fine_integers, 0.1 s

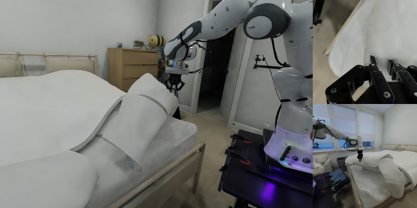R 609 -75 310, 2 2 -100, 92 40 3, 24. Camera 200 809 561, 49 -81 -32, -85 -53 6
60945,-7470,31046,17154,26202,390,2427

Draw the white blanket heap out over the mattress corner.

58205,-8129,31519,16961,25912,1149,1355
